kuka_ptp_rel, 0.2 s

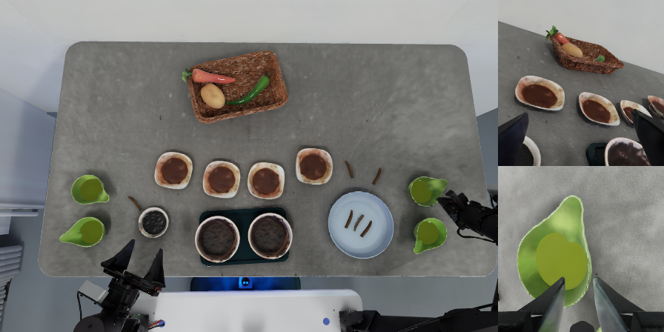R joints -49 112 87 -50 -22 0, 329 -572 71, 41 8 -91, -64 -68 -35, 24. L joints -3 4 9 -14 16 -21, 225 238 162, 93 -33 -18, -24 -88 41, 88. Camera 303 -6 853, 18 -1 -98, -1 -100 1

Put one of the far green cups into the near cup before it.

R: PTP_REL {A1 0.03, A2 1.25, A3 -2.84, A4 4.12, A5 -0.02, A6 0.07}
R: GRIP(21.7)
